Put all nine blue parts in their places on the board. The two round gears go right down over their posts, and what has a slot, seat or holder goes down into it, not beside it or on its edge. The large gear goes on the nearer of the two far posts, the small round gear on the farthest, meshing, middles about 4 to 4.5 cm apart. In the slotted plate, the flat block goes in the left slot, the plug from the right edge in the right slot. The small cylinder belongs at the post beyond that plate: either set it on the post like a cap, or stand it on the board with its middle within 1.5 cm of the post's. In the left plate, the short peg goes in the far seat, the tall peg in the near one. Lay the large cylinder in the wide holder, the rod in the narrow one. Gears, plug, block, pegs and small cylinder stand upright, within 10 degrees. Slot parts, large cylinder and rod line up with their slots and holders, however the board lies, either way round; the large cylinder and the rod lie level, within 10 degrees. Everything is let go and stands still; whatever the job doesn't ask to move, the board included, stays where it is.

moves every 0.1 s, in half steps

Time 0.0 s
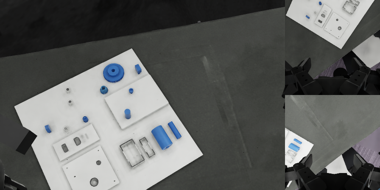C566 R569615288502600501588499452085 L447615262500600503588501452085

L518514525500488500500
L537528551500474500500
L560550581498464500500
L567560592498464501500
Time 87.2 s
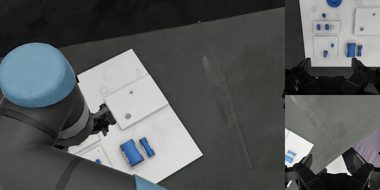C566 R569615288502600501588499452085 L466640287499600499587501549085

L462418544
L453460554
L458500545
L473506532
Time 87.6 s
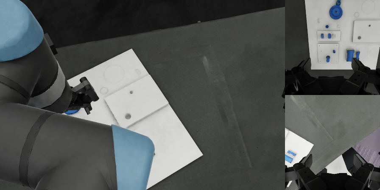C566 R569615288502600501588499452085 L459633295499600499587501549085

L488508514
L496502509
L499498504
L499498504
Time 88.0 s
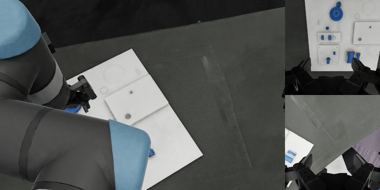C566 R569615288502600501588499452085 L458634296499600499587501549085

hold
hold
hold
hold
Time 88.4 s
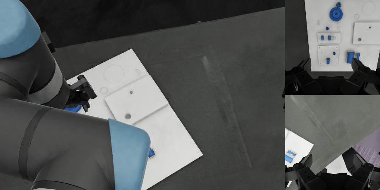C566 R569615288502600501588499452085 L458634297499600499587501549085

hold
hold
hold
hold
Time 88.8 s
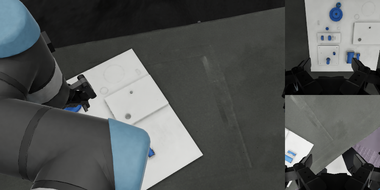C566 R569615288502600501588499452085 L458634297499600500587501549085

hold
hold
hold
hold
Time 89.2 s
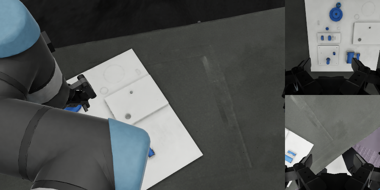C566 R569615288502600501588499452085 L458634297499600500587501549085

done
